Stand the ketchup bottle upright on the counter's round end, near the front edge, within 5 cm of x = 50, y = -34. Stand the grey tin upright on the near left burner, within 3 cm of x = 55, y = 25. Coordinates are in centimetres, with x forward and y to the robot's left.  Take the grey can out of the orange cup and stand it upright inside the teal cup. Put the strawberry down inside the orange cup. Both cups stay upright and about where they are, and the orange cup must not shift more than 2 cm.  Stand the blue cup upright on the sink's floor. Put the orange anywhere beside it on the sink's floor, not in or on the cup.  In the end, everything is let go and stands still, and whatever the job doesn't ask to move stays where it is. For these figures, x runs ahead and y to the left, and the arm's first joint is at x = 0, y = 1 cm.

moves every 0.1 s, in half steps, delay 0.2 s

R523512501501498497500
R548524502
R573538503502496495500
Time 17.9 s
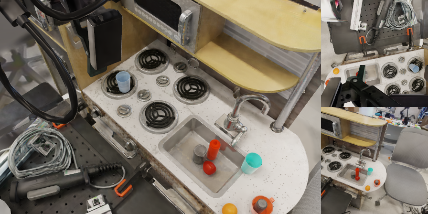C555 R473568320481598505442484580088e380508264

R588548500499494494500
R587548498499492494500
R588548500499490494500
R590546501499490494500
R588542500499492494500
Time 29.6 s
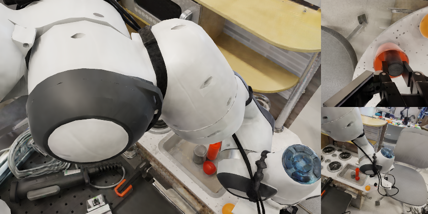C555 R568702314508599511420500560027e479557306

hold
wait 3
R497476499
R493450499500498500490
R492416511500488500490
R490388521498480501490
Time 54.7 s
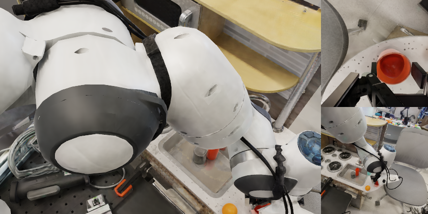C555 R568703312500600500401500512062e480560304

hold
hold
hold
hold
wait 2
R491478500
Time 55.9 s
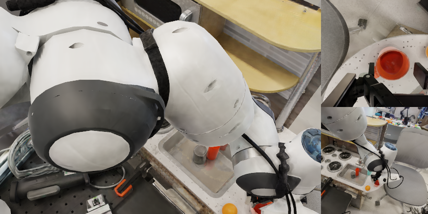C555 R567698312499600500401499512066e479556304

R422476497
R427484495
R436486495
R453486495
R462486497
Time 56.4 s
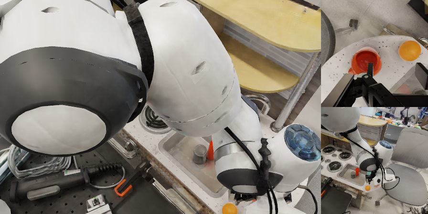C555 R555695312497600501401497512066e475548303

R468488499
R470492498
R470494498
R470494498
R471494497
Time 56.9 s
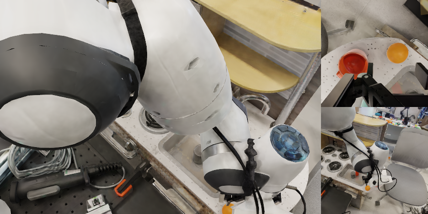C555 R550696311497600501401497512066e474545303

R477492499
R483490498
R488488499497500495500
R492486497497500495500
R493486499497500495500
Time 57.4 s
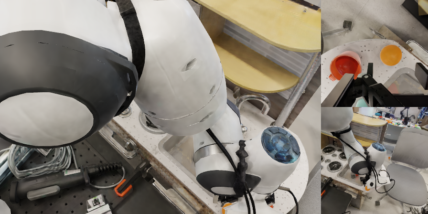C555 R548697311497600501401497512066e474544303

R492488497497500495500
R492488497
R493492495
R497494495
R500498496
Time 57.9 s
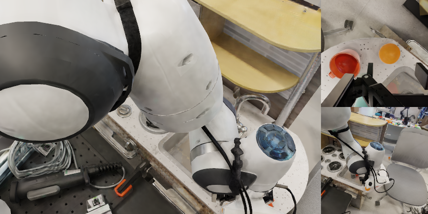C555 R547695312499600500401499512066e473543304

hold
R504502498
R503504501
R503504501
R504504503
R504504503
R504504503
R504504503
R503504501
R510530502
R515550503
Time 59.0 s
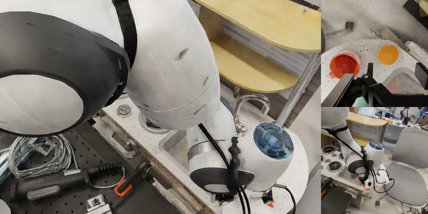C555 R546695311500600500401500512066e473543304

R518554504
R518562504
R515562503
R513556504
R512548505
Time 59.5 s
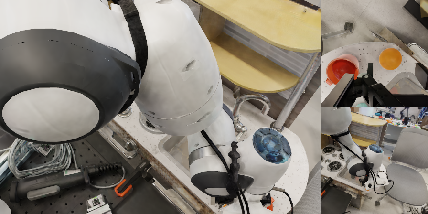C555 R547701311499600499401499512066e475547305

R512542505
R512534505
R512532505
R512530505
R505524504
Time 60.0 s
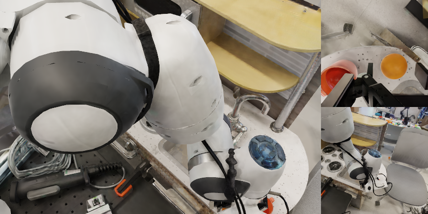C555 R547708311499600498401499512066e477553306

R497518504
R497512504
R499510503
R499508503
R499506503
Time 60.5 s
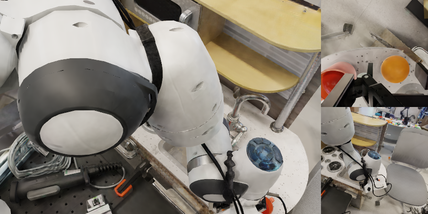C555 R547710311499600498401500512066e478554306

R499506503
R499506503
R498506501
R499506498
hold
hold
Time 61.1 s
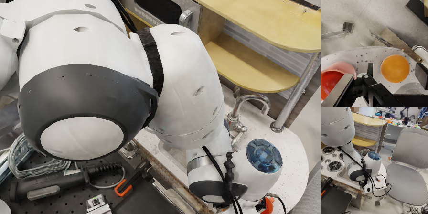C555 R547710311500600500401500513066e478555305

hold
hold
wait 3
R502498499500498500460
R502498499500498500460
R502498499500498500460
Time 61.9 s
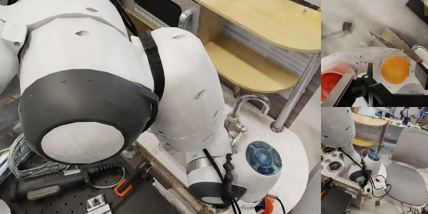C555 R547711311500600500401500513063e478555304

R502498499500498500460
R502498499500500500460
R500500500500500500460
R499500498500500500460
R499500498500500500460
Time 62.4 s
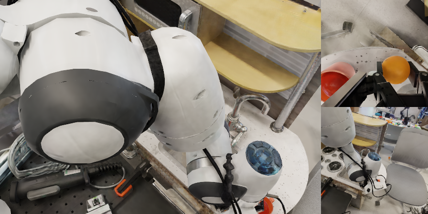C555 R547711311500600500401500512042e478555304

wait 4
R495474503
R490450503
R487446531
R481446559
R476456571
R467472585
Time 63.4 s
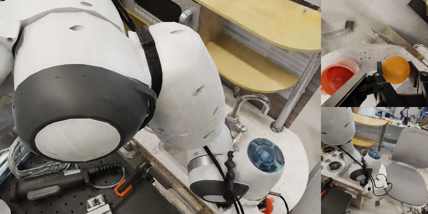C555 R549706313501600501401501511042e477553306

R461484590498504505490
R461490581497504506490
R463496580497506506490
R465502581496506505490
R470506572497506504490
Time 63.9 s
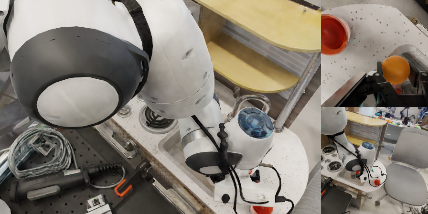C555 R545704330502600501400501509042e474551313

R478526570497506504490
R487544567496506505490
R495554561497506504490
R500572543496506502490
R503580523496506502490
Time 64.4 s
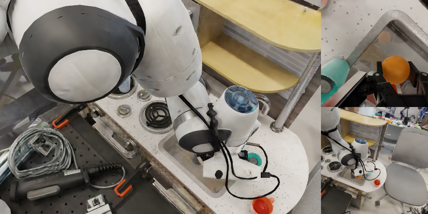C555 R541707344501600501400501509042e473554319

R506578511496506502490
R509572504498506501490
R510560506
R512550505
R510540506
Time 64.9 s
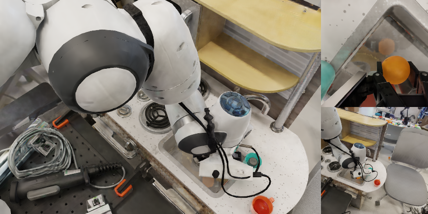C555 R540719347499600500400499509042e474563323

R510534506
R508530507
R508528507
R505524506
R499518503
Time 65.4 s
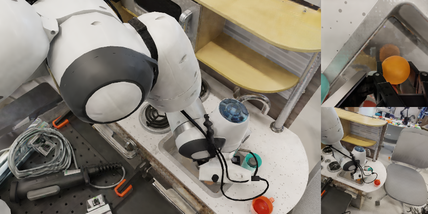C555 R541725347499600500400499509042e475569323

R494514501
R494510501
R496506500
R496504502
R496504502
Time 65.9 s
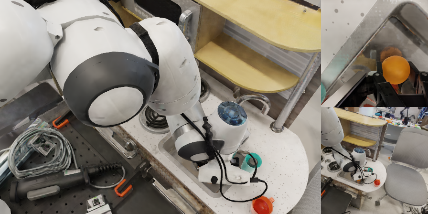C555 R541726347500600500400500509042e476571323

R496504502
R495504503
R496504502
R496504500
hold
hold
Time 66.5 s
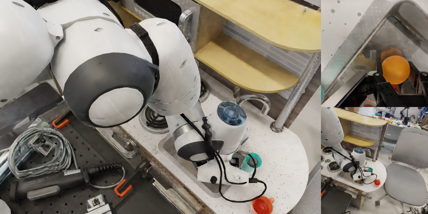C555 R540727347500600500401500511042e476571323

hold
hold
R499498498498498501516
R499498498498500501516
R499498498498500501516
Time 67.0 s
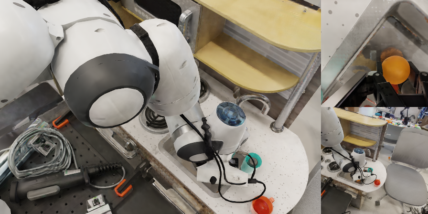C555 R540727347500600500401500511042e476571323

R499498498498500501509
hold
hold
hold
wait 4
R495476498500506500500
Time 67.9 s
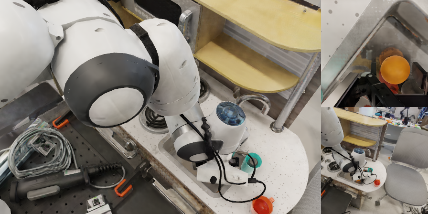C555 R540727347500600500401500511058e476570323

R492452497502512499500
R492432497503526496500
R493418499504540495500
R493410504505550493500
R492412506505554493500
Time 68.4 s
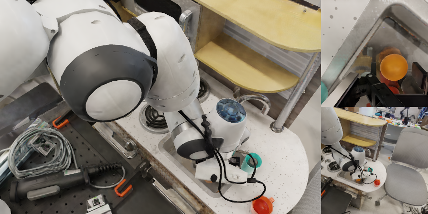C555 R540722346500600500402500521058e474566324

R491414509505556493500
R489418510507556492500
R492420515507556492500
R493422517507556492500
R497426524507556492500
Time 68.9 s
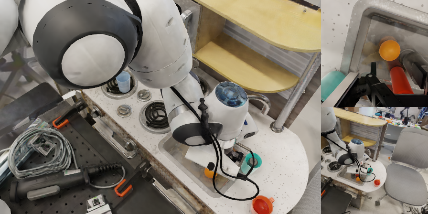C555 R540708349504600501415503553058e469555327

R499430532510556493500
R500442538510552493500
R500456538509544495500
R501468533507536496500
R500478522505528497500
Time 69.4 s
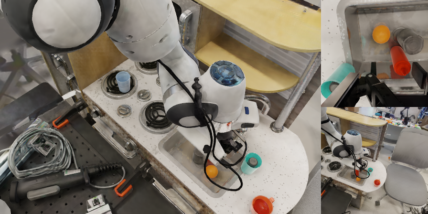C555 R541697356509600503438503578058e463548332

R500488518506524499500
R502494517506522499500
R505498518506520499500
R508500520506520499500
R509502522505520497500
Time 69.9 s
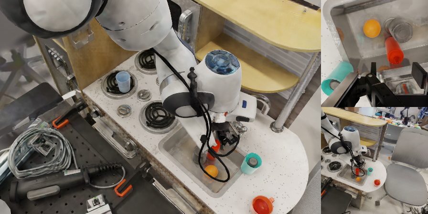C555 R541695359511599504451502587058e460547335

R512504523505518497500
R512506519504512498500
R511508512502508499500
R513510507
R511512503
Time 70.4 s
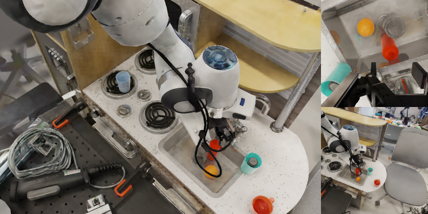C555 R541694362512599505459501591058e459547336

R509512504
R510510506
R507510505
R506506503
R504504503
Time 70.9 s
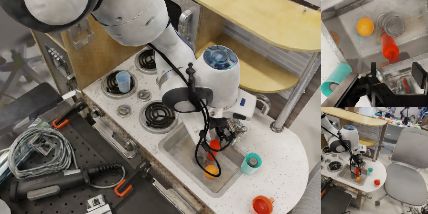C555 R542695362512599505461501592058e459548337

hold
hold
hold
hold
hold
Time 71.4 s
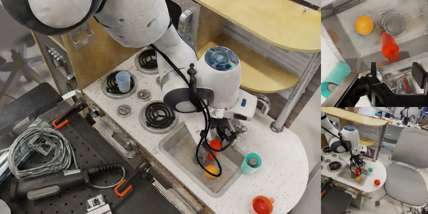C555 R543696363513599505461501592058e459550337

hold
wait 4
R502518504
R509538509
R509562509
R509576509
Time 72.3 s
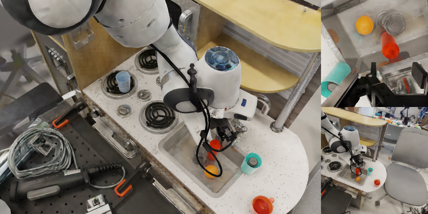C555 R543696363512599505460501592058e459551338

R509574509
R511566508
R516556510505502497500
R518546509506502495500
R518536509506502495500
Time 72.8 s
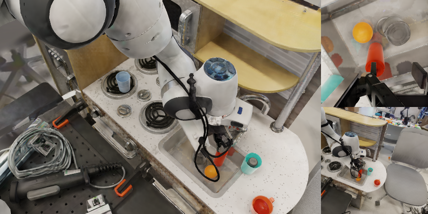C555 R542707363510599503459501591058e461558339

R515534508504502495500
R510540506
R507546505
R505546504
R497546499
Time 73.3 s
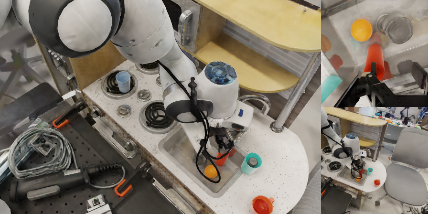C555 R543708364511599504460501592058e463560339

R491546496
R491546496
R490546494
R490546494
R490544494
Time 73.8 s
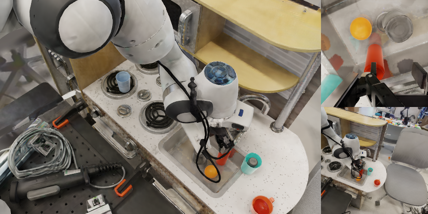C555 R544708364512599504460501592058e463560339

R490544494
R490544494
R490544494
R490544494
R490544494
R490544494
R490544494
R490544494
R490544494
R500500500500500500500
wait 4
R490486494
R483468489
R495450478
R509430470
R517438471
R516454474
R511472478
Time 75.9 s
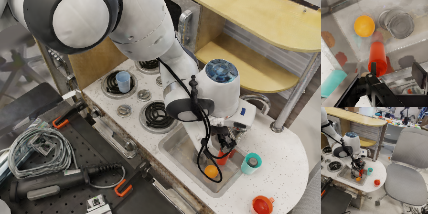C555 R546703362513599504461501592058e462557338

R508486480
R509492482501498502500
R511492486
R512492489
R509492495
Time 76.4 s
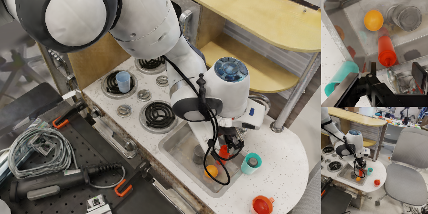C555 R549700358513599504461501592058e463555336

R506492499
R504492503
R502492504
R502494504
R502494504
R502494504
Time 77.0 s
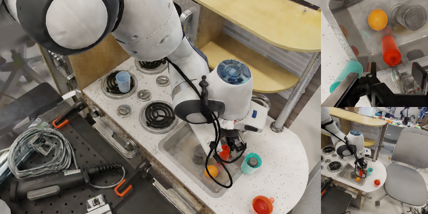C555 R549700357513599504461501592058e464555335

R501494502
R499494503
R498496501
hold
hold
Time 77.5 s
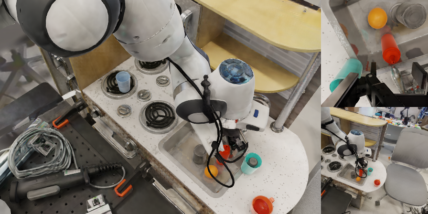C555 R550699358512599505460500592058e464554334

hold
hold
hold
hold
hold
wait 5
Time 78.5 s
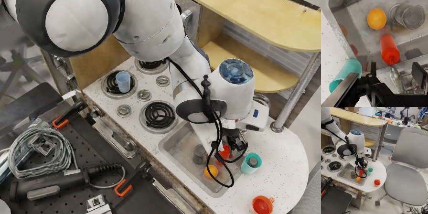C555 R549699358512599505460500592058e464555334

R509524504
R515544508501502497500
R515548508
R518560509
R522564509
R524562508
R524556508502502495500
R524550508502502495500
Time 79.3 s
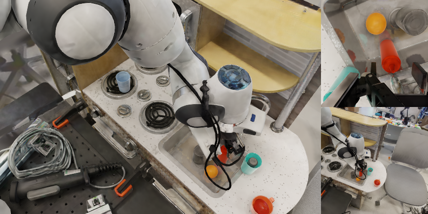C555 R548706358510599505460500592058e466558334

R523544510502502495500
R523540510502502495500
R523538510502502495500
R517532507502502495500
R511526503502502495500
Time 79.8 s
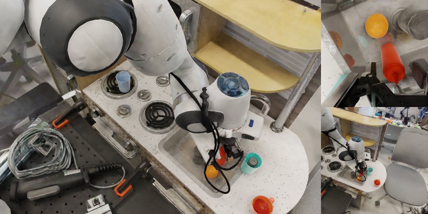C555 R549711358510599505460500592058e467563335

R511522503502502495500
R511518503502502495500
R511516503502502495500
R513516503502502495500
R513516503
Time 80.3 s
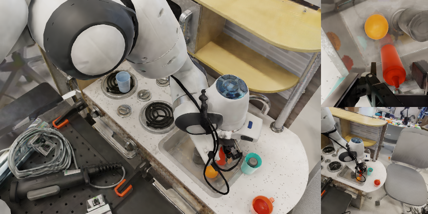C555 R549712358511599505460500592058e468564335

R510516502
R510516502
R508512503
R509508504
R507502505
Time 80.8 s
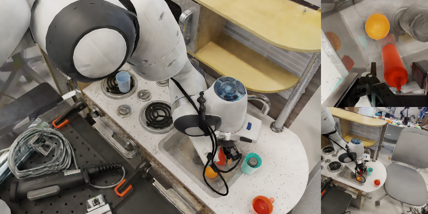C555 R549714358512599505460500592058e468566334

R505500504
hold
hold
hold
hold
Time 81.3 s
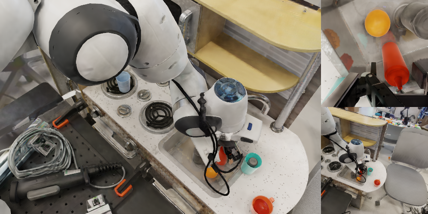C555 R550714358513599506460500592058e468567334

hold
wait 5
R497498499500500500460
R497498499500500500460
R497498499500500500460
R497498499498500501460
